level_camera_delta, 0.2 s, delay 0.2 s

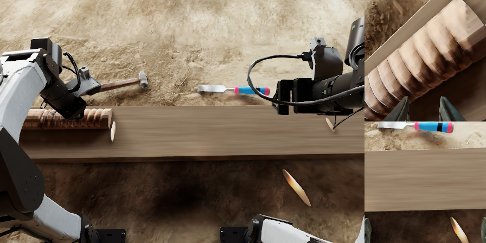R 273 395 274, -1 89 46, 100 1 1, 98. L -297 573 341, -3 99 15, 78 12 -61, 29. Camera 1015, 3 88 48, 100 -4 0

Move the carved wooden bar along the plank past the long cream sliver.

R500500500500500500500 L430495523499595519501
